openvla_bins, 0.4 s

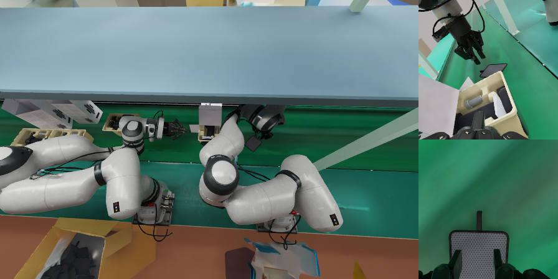R 321 -21 967, 2 46 89, 72 61 -34, 36. L -129 -50 885, 96 12 24, -13 99 5, 0. Camera 923, -2 -46 -89

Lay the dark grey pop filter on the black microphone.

138 126 150 130 129 129 103 128 128 128 128 128 128 0
